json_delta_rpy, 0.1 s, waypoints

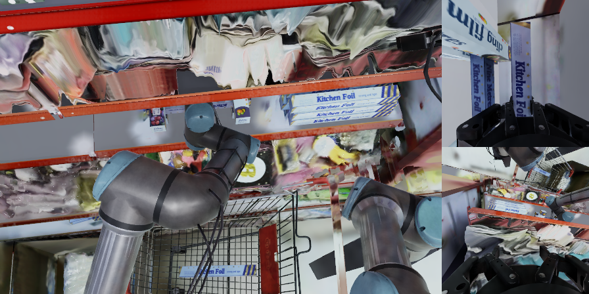R 321 -391 543, 53 -2 -85, 14 99 7, 87. L 773 -96 146, 92 -34 -22, 21 -8 98, 34. Camera 58 162 1226, 32 -16 -94, -45 -89 0

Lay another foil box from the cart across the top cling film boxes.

{"right": {"position": {"x": 0.2, "y": 0.2, "z": -0.3}, "rotation": {"roll": 0.0, "pitch": -0.1, "yaw": 0.0}}, "left": {"position": {"x": 0.2, "y": -0.2, "z": -15.7}, "rotation": {"roll": 0.0, "pitch": 0.1, "yaw": 0.0}, "grip": 0.85}}
